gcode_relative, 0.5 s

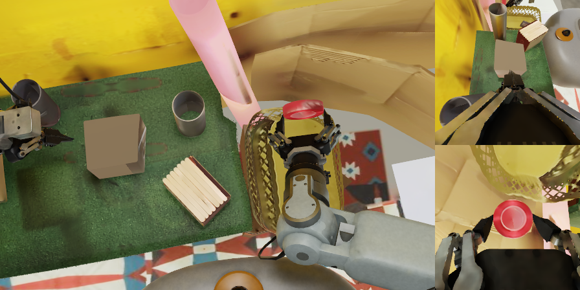R 438 -160 57, 79 -18 -59, 2 97 -26, 77. L 409 276 150, 1 -64 -77, -100 -2 0, 0. Camera 165 37 1111, 21 -2 -98, -10 -100 0

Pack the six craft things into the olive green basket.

T1 G91 G1 X4.6 Y-0.1 Z-55.6 A0.0 B0.0 C0.0 S65.2
